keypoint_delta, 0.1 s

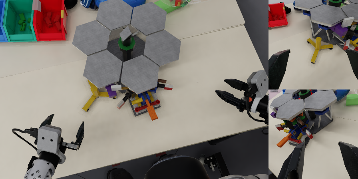R 251 723 243, -75 38 54, 65 27 71, 47. L -181 721 144, 22 38 90, 97 0 -24, 81. Camera 929, 0 95 31, 100 0 0

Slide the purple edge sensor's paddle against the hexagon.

done
